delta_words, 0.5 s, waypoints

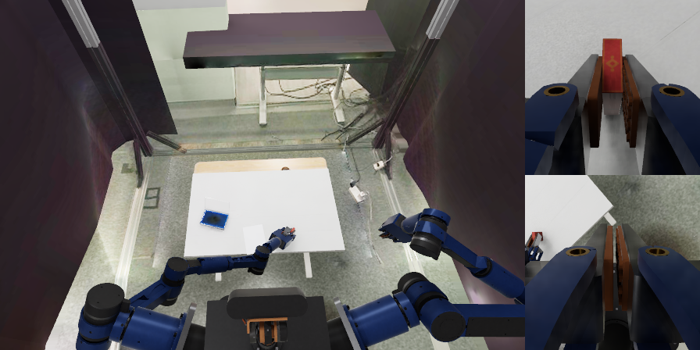R 422 983 430, -1 96 28, 76 19 -62, 2. L 142 1398 628, 45 69 57, 79 -1 -61, 10. Camera 1434, 0 82 57, 100 0 0

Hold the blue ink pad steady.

R open 2 L open 19
